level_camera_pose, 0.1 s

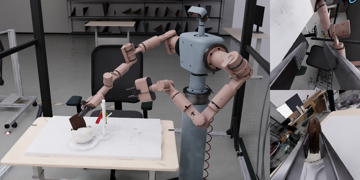R -339 786 1670, -49 35 -80, -64 47 60, 18. L -34 686 1826, -73 36 59, -27 -93 23, 42. Camera 933, 0 34 94, 100 0 0
R415696667451535420436547560018 L492671707427536559473407523042

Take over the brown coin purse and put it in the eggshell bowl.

R416698667451535420436547561012 L492671708427536559472407523042
